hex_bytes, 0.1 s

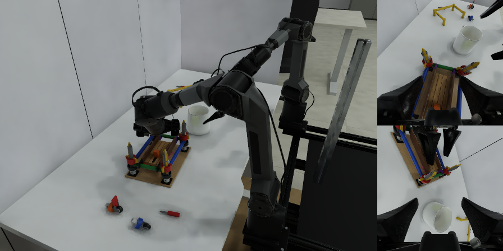R 33 501 872, -69 72 4, -57 -58 58, 99. L -92 540 790, 10 75 65, 99 -7 -7, 85. Camera 643, 0 55 84, 100 0 0

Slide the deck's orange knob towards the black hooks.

8008008008008008000007EE7DD7EA86C7B873A3FB
